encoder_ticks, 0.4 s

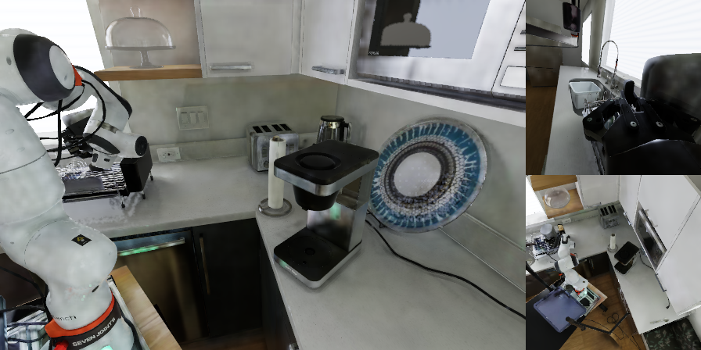R joints 22 -6 37 -137 112 113 33, 133 608 299, -46 89 -4, 87 46 17, 20. Camera 26 -571 601, 61 66 -44, 72 -69 -2
2302,1983,2464,493,3322,3334,2428,20

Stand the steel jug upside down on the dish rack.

2323,2027,2491,485,3387,3397,2369,0
